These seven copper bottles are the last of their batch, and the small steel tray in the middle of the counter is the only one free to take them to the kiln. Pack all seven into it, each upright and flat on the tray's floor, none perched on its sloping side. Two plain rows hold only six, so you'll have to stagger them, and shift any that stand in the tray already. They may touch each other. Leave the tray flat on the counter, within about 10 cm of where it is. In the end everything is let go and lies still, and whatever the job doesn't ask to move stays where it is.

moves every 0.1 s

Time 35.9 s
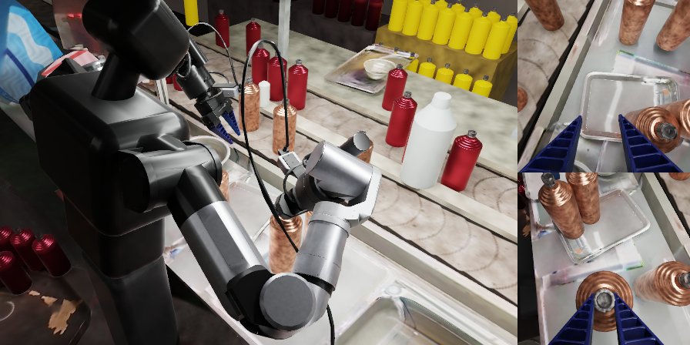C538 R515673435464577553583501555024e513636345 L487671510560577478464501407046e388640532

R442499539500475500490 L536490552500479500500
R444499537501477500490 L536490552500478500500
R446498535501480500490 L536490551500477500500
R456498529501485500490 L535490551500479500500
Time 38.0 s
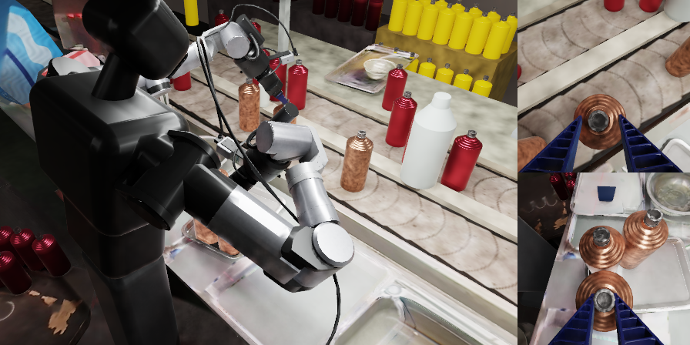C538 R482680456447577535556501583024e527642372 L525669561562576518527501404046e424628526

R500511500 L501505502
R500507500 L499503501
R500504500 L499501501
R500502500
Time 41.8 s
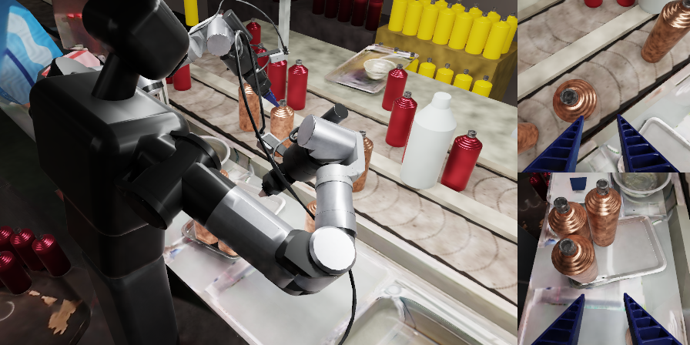C538 R506675455452576543566500575047e527636365 L516662548562577514522500402044e415631530

L507502532500494499505
L507501528500495499500
L505501518500497500500
L503501511
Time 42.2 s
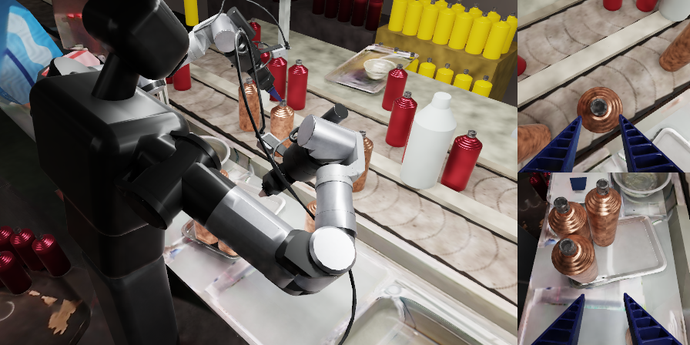C538 R506675455452576543566500575047e527636365 L518663559562577518528500404046e418629529

L503499504
hold
L501499499
L501500499
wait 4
L503504499
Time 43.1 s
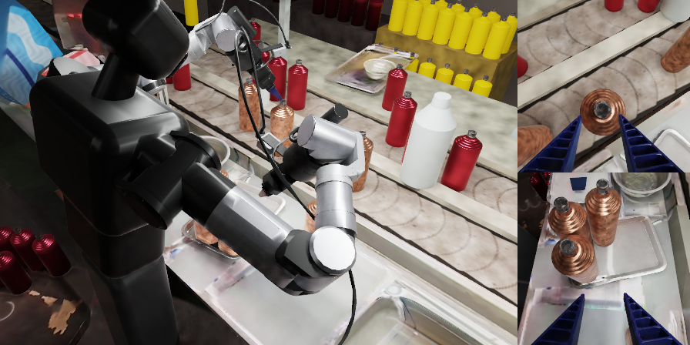C538 R506675455452576543566500575047e527636365 L519663559562576518528500404046e419629529

L505509500
L507516500
L508519501
L505516501
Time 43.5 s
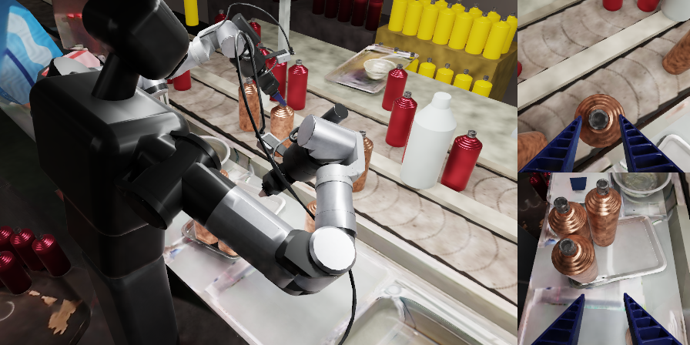C538 R506675455452576543566500575047e527636365 L522668559562576518527500404046e421630528

L503511501
L501506501
L500503500
hold
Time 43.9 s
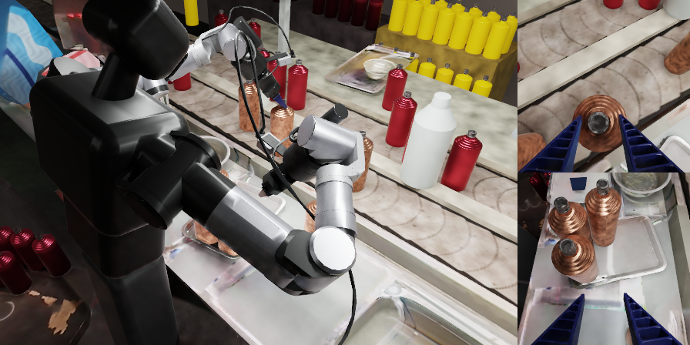C538 R506675455452576543566500575047e527636365 L523670560562576518527500404046e422631527

hold
hold
L499501500500500500460
L499501500500500500460
L500501500500500500467
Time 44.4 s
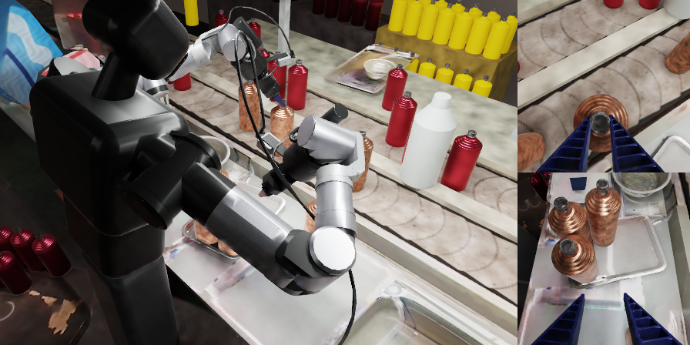C538 R506675455452576543566500575047e527636365 L522671560562576518527500404023e421631527

L500500500500500500477
L500500500500500500477
L500500500500500500477
R507500500500501500500 L500494500
R515500499500502500500 L501489500
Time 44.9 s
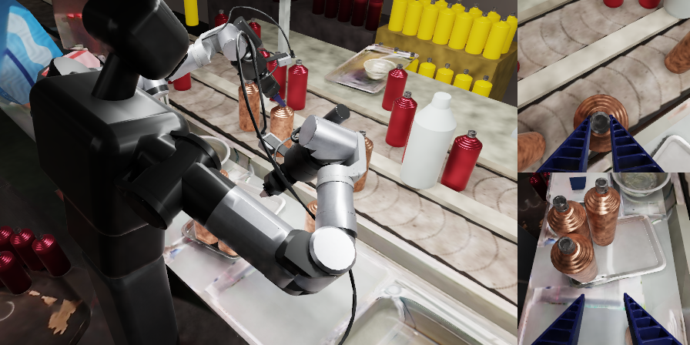C538 R507675455452576543566500575047e527636365 L522671560562577518527500404023e422631527

R533500498500506500500 L501478497
R548500496500509500500 L500469494500501499490
R558501495499511500500 L493474479500504498490
R562501495499512500500 L486486466500505498490
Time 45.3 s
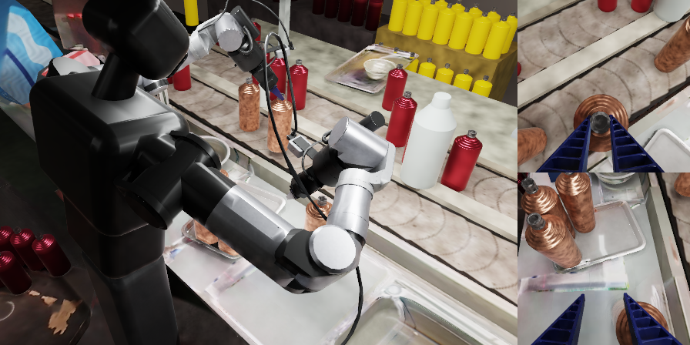C538 R524676453456576547574501568047e528635364 L520663556562577516526500403024e421628528

R553500496500510499500 L479496452500508499490
R543500496500508499500 L475496445501509499490
R528499498500504500500 L474495442501510498490
R518500499 L474495442501511498490
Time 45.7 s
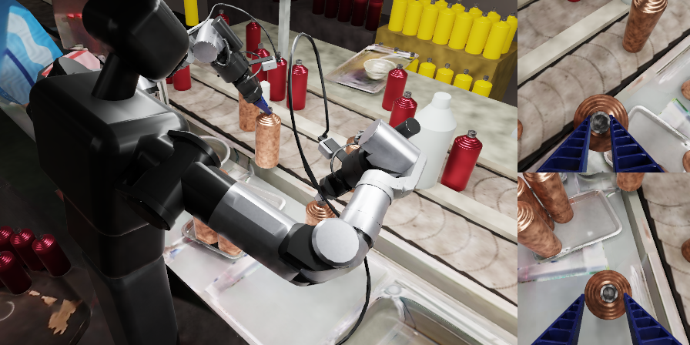C538 R543676452462577551580500560047e530633367 L509663531563577507512499401024e410636530

R509500500 L474496444501511499490
R503500500 L474496443501511499490
L475500448500509499490
L477504452500508499490
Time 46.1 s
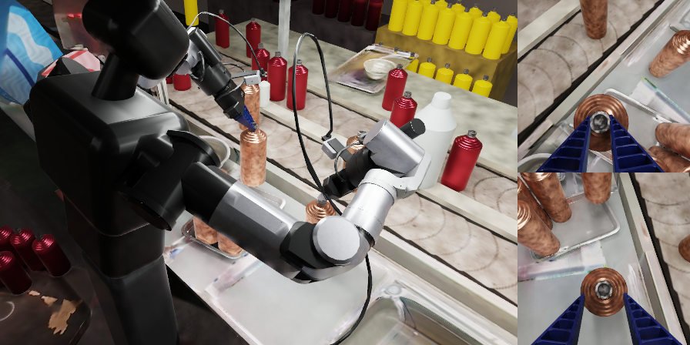C538 R544676452462577552580500559047e530633368 L498663508564577498498499400024e405640530

L482508462501506499490
L486511470501504499490
L491508481e493499502
L495504487e494494504
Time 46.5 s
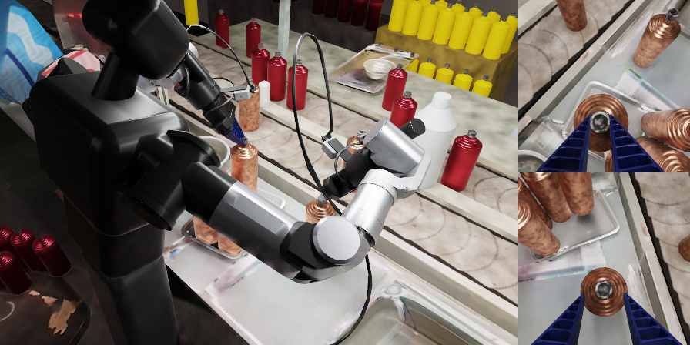C538 R544676452462577551580500559047e530633368 L493668497564577496494499400024e402642529

L499500496
L501498498
L501497501
L501497500
L501497500
L501497500
L501497500
L501497500
L501498501
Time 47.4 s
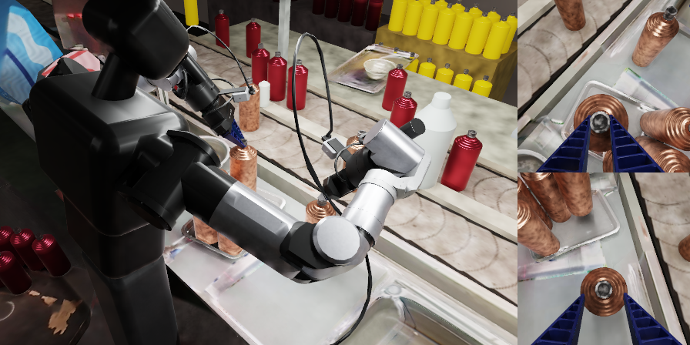C538 R544676452462577551580500559047e530633368 L492668496564577496494500400024e402642530

L501498501
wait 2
R499505501 L498504497
R498510503 L496510493
R495516505 L495524493
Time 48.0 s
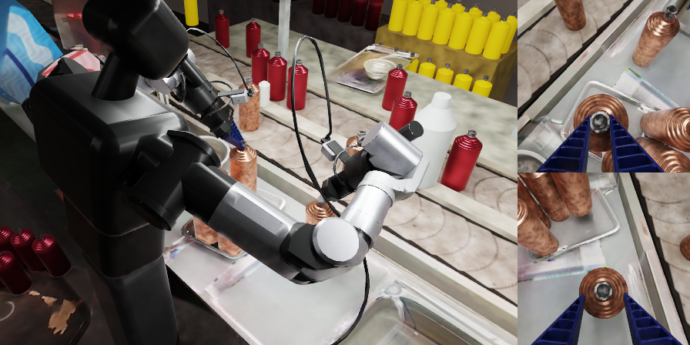C538 R544678453462577551581500559047e530634368 L492669495565576497494501400024e401642529

R494518505500501500500 L496533495
R495514504 L496532497
R497509503 L497526497
R499504501 L499517498
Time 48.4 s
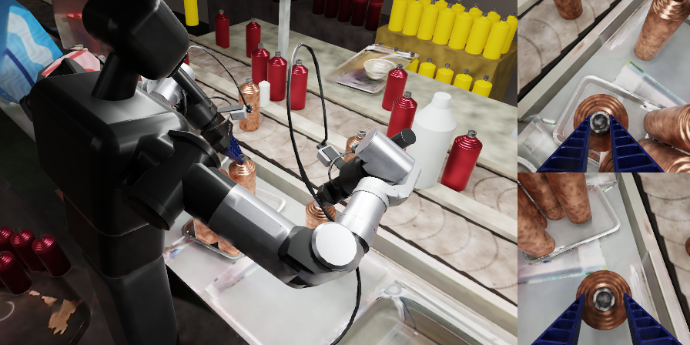C538 R542683454463577552581500558047e529636368 L491681494565576497494500400024e396649527

R499502500 L499512498
L500506499
L499503499
hold
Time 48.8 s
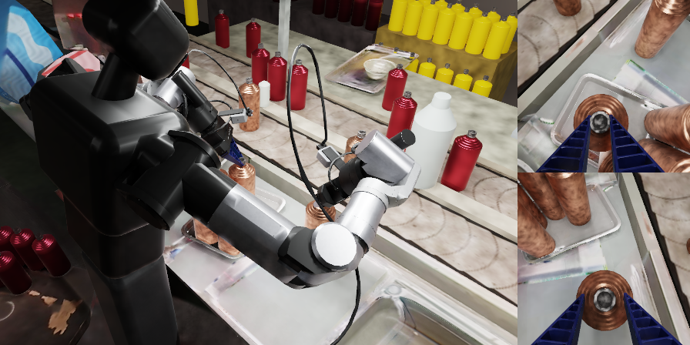C538 R542684454463577552581500558047e529637368 L491683494564576496494500400024e395650526

hold
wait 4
R500500500500500500460 L500500499499501500524
R500500500500500500460 L500500499500501500524
R500500500500500500468 L500501502500500500519
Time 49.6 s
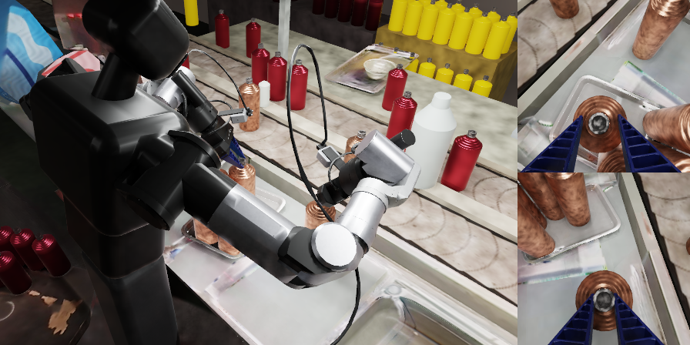C538 R542684454463577552581500558024e529637368 L491683494565576495493500400045e395650526

R500500500500500500477 L499502502
R500500500500500500477 L498502501
R500500500500500500477 L498502502
L498502502
R499495500 L498496502
R499489501 L498489503
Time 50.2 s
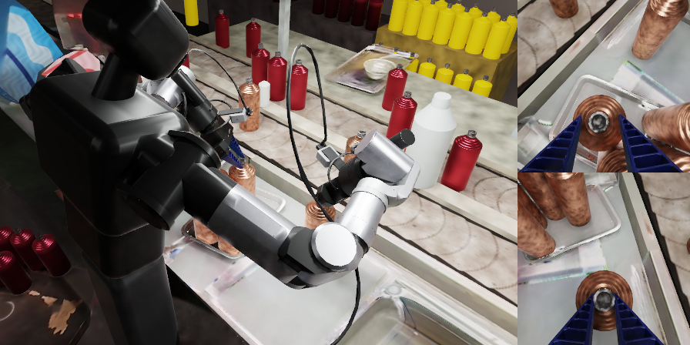C538 R542683454462577551581501558024e529636368 L491681493565576495492499400046e395649527

R498477502 L500481510501497501500
R499466505 L500478516501496501500
R488472510 L500483533500494500500
R476483513 L500491549500491500500
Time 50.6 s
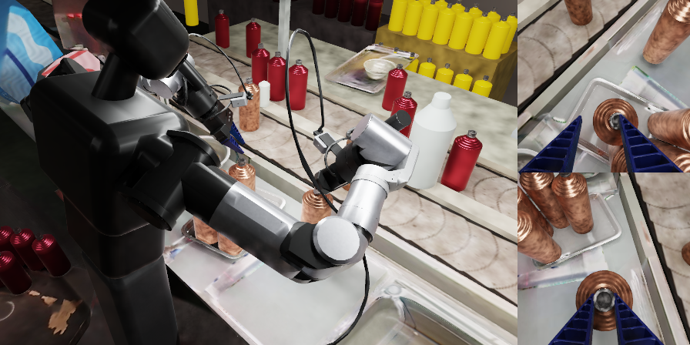C538 R539675455463577551582501558024e530633369 L491674500565576498497500400046e396645529

R460492518 L499494561500487501500
R451495523 L498494565500485501500
R444497524 L498493567500484500500
R444497524 L498494566499484501500
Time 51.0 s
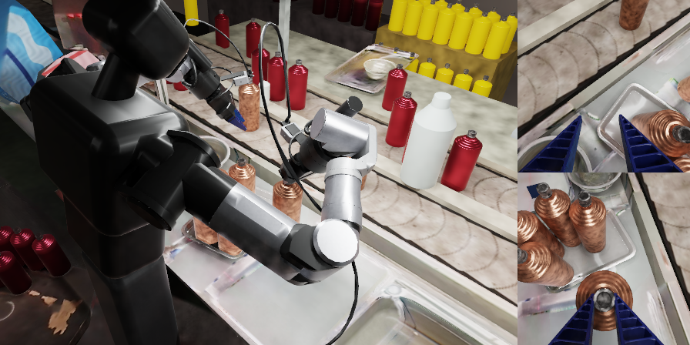C538 R518674465463577551582501557024e529637371 L491671529564576512519500402046e390640532

R448496524 L498494567499484501500
R451496522 L499491567500483500500e506495502
R461496518 L499491566500483500500e510495502
R469497514 L499492564499484501500
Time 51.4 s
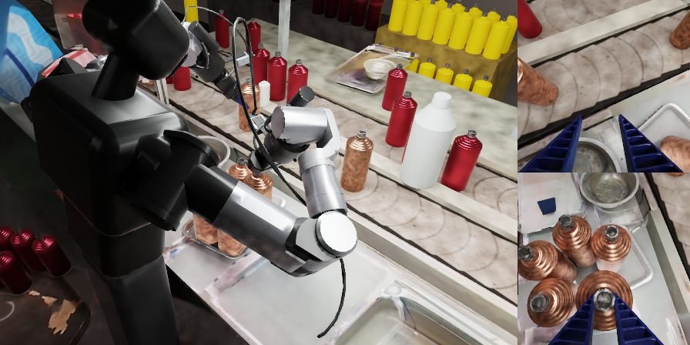C538 R499674472463577551582501558024e530640379 L491667557559576527542500409046e392637533

R481497510 L498492566500484501500
R487497507 L499492566500484500500
R495497504 L498494562499486500500
R498497502 L498495558499488501500
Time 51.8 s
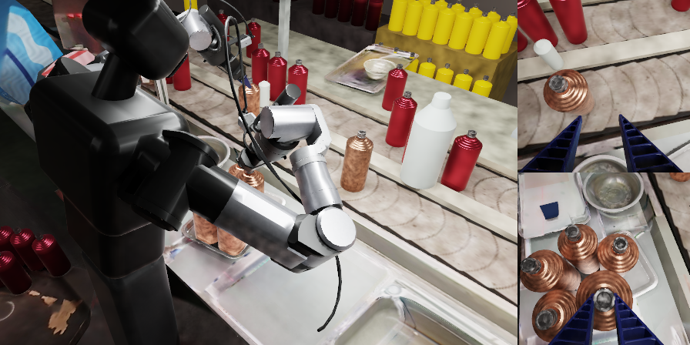C538 R495674474463577551581501558024e530641382 L491663583552576539559500420046e399631534

R500497502 L498498547499491501500
R500497502 L498500537499494500500
R500497502 L498502525499496500500
R500497502 L498502516
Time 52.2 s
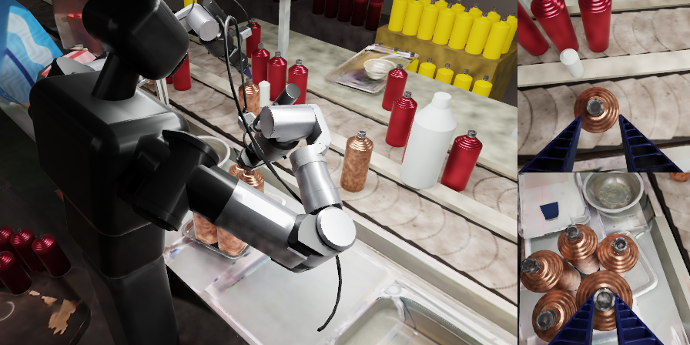C538 R495673474463577551581500558024e530641382 L491663597550576542565500424046e406627534

R500498501 L499501506
L498501502
hold
R500498501
R500498501
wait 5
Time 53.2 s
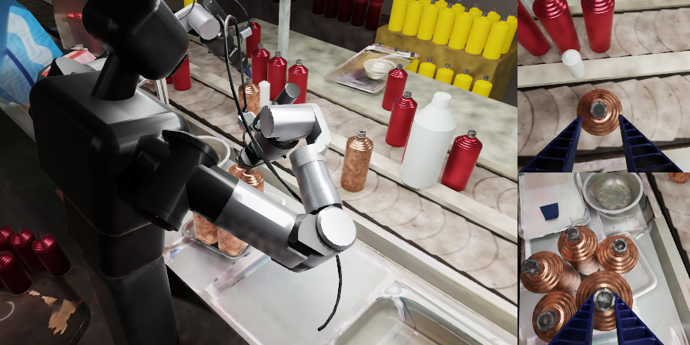C538 R495673475463577552581500558024e530641382 L490663598549576542566499425046e407626534

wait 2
R498503500 L502505501
R495507500 L503510503
R495516499 L505515505
R496523499 L505519507
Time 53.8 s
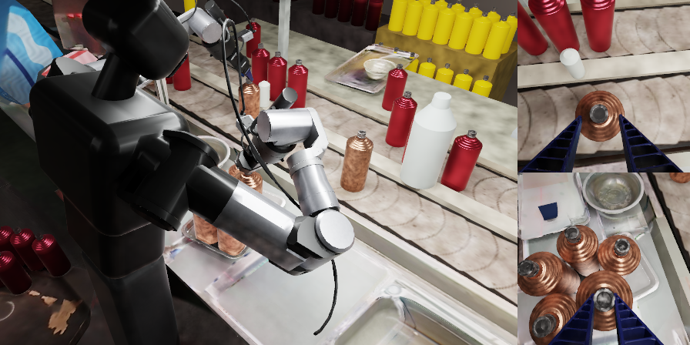C538 R494676475463577552581499558024e529643381 L492668600549576542565499424046e408627533

R498522499 L504515505
R499518498 L502509504
R500512499 L502503502
R500509499
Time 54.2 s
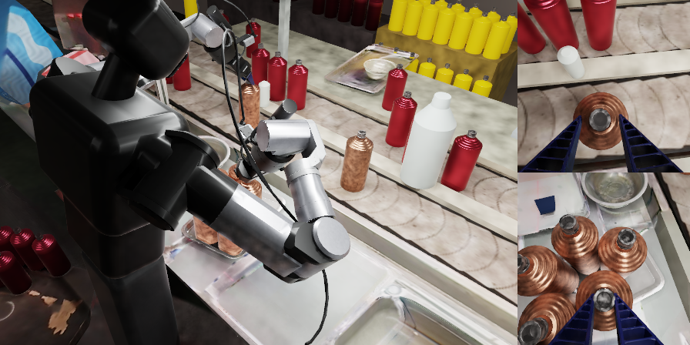C538 R493682475463577552581500558024e527646380 L493671601549576542566499425046e410628533

R500505499
R500503499
R500502499
R500502499
R500503499
R500503499
R500502499
R500502499
R500502499
R500502499
R500502499
R500502499
R500502499
hold
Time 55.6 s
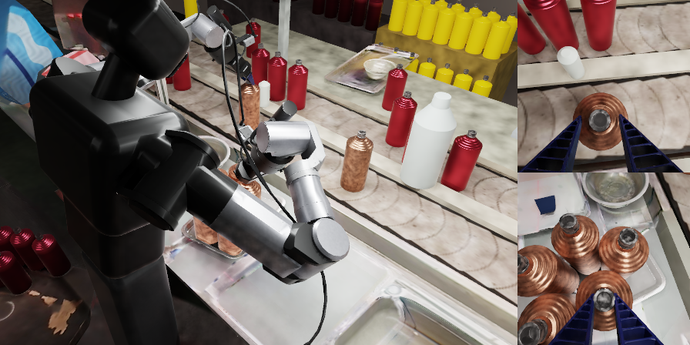C538 R493683475463577552581500558024e527646380 L493671601549576542566499425046e410628533

R501501500500500500525 L500500500500500500460
R501501500500500500525 L500500500500500500460
R500501500500500500520 L500500500500500500468
R500501499 L499500500500500500476
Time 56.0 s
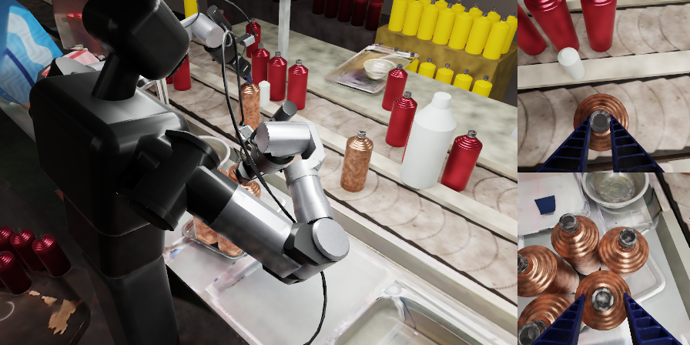C538 R493683475463577552581500559047e527646380 L493671601549576542566500425024e410628533

L499500500500500500476
L500500500500500500476
hold
R501494500 L500494501
R502487500 L501489501
R508481503500502500500 L502478498
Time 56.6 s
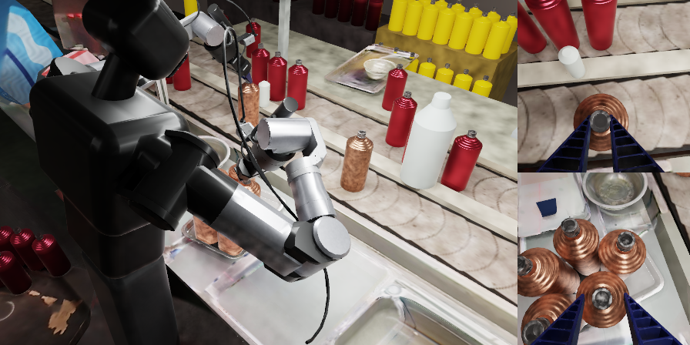C538 R494679475462576552581500558047e528645380 L492669601548577542566500425024e410627533

R513478506500505500500 L502468494
R530483513500510499500 L501474478501502499490
R544489519500514499500 L500484462501504499490
R555491523499518500500 L498494447501506499490
